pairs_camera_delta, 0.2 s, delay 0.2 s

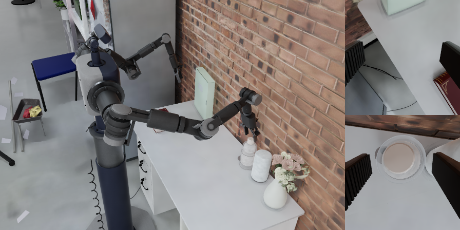R 442 122 1841, 26 69 68, 53 48 -70, 61. L 61 -256 2419, 33 87 38, -17 44 -88, 75. Camera 1366, 0 -83 -56

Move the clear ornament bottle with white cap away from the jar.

R: position x=+3 y=+20 z=+22 rotation rx=+0.0 ry=+0.0 rz=-0.1 grip=-17 | L: position x=+0 y=+0 z=+0 grip=-1
